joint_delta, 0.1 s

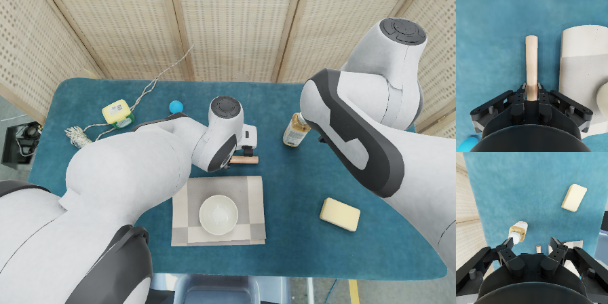R joints -5 11 5 -114 0 126 44, 599 -243 243, 3 2 -100, -100 -2 -3, 85. L joints -20 34 -4 -115 3 147 16, 552 14 30, -2 0 -100, -100 -8 2, 23. Camera 256 -20 862, 36 3 -93, 10 -99 0

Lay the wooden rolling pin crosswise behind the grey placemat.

R520598503625475459509501 L495509504505502510491531
